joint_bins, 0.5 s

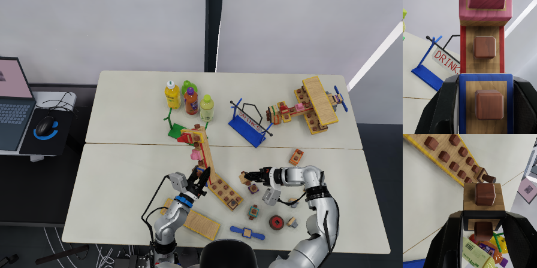R joints -74 -57 53 37 -52 -76 -1, 318 -101 149, 15 76 -64, -7 65 76, 31. L joints -20 11 9 -42 -70 48 20, 320 56 237, 87 -50 4, -42 -68 61, 31. Camera 41 49 1048, 44 2 -90, 2 -100 -2

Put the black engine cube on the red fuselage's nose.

158 125 141 129 197 131 132 50 128 128 128 128 128 128 128 52
